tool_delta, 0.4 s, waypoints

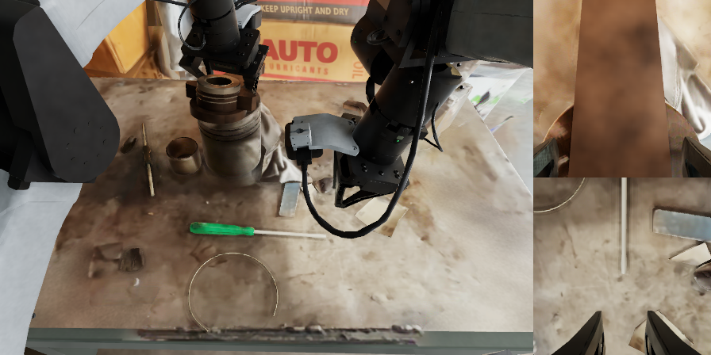R 106 334 254, -22 98 0, 4 1 100, 28. L -56 306 461, 8 97 25, 95 0 -31, 77. Camera 463, 1 77 64, 100 -1 0

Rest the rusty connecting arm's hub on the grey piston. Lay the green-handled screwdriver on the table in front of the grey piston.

R500500500500500500501 L507498436500518500501
